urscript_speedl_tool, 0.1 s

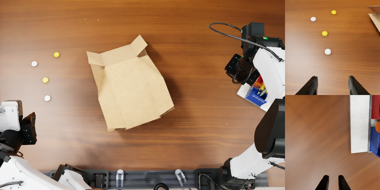R 342 802 317, 13 99 4, 77 -8 -64, 13. L -343 705 154, -2 65 76, 100 0 2, 36. Camera 896, 0 95 30, 100 0 0

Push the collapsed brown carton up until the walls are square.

speedl(in_tool([-0.168, -0.039, 0.032, 0.90, -0.52, 0.23]), a=5) # right
rq_move(199) # right
speedl(in_tool([0.000, 0.000, 0.000, 0.00, 0.00, 0.00]), a=5) # left
rq_move(155) # left
